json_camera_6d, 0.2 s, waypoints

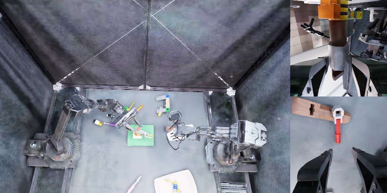R 216 229 1212, 19 28 94, 93 -36 -8, 33. L -40 185 1158, 70 64 -31, 71 -62 31, 30. Camera 1256, 3 -42 -90
{"right": {"position": [0.216, 0.229, 1.212], "rotation": [-0.319, -0.890, 0.327, 0.928, -0.363, -0.083], "gripper": 0.033}, "left": {"position": [-0.040, 0.185, 1.158], "rotation": [-0.008, 0.441, 0.897, 0.715, -0.625, 0.314], "gripper": 0.030}}

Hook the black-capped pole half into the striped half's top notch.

{"right": {"position": [0.221, 0.226, 1.210], "rotation": [-0.369, -0.887, 0.277, 0.929, -0.350, 0.119], "gripper": 0.032}, "left": {"position": [-0.041, 0.193, 1.169], "rotation": [-0.025, 0.425, 0.905, 0.713, -0.627, 0.314], "gripper": 0.000}}
